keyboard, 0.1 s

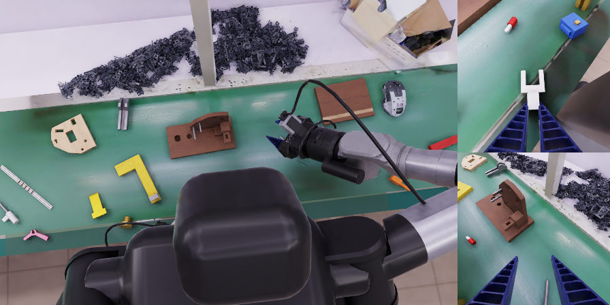R 130 1023 273, -66 63 41, 53 0 85, 51. L -127 1149 4, 48 70 54, 72 3 -69, 16. Camera 1159, 0 98 20, 100 0 0

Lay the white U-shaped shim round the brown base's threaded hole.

R> x1 L> r1 s1 x16
